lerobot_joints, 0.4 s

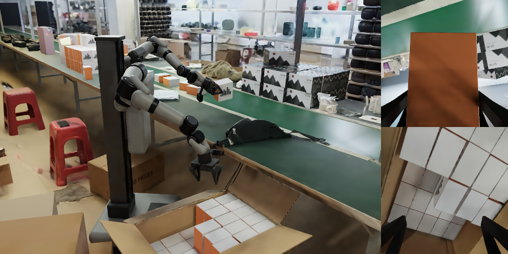R joints -62 81 -73 -93 16 21 -50, 390 -444 401, 13 2 -99, 90 -42 11, 83. L joints -114 72 -113 -129 -66 8 -70, 408 270 616, 72 53 -44, -50 84 21, 62. Camera 455 -1688 1092, -10 93 -34, 99 11 0
{"right_j1.pos": -61.8, "right_j2.pos": 80.5, "right_j3.pos": -73.3, "right_j4.pos": -93.4, "right_j5.pos": 15.7, "right_j6.pos": 21.5, "right_j7.pos": -49.5, "right_grip.pos": 92, "left_j1.pos": -114.4, "left_j2.pos": 71.8, "left_j3.pos": -112.7, "left_j4.pos": -129.4, "left_j5.pos": -65.8, "left_j6.pos": 7.5, "left_j7.pos": -69.7, "left_grip.pos": 68}

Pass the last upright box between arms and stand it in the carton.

{"right_j1.pos": -69.1, "right_j2.pos": 86.9, "right_j3.pos": -75.2, "right_j4.pos": -102.3, "right_j5.pos": 11.4, "right_j6.pos": 14.8, "right_j7.pos": -53.3, "right_grip.pos": 94, "left_j1.pos": -116.4, "left_j2.pos": 69.1, "left_j3.pos": -111.5, "left_j4.pos": -131.4, "left_j5.pos": -68.2, "left_j6.pos": 4.0, "left_j7.pos": -66.8, "left_grip.pos": 24}
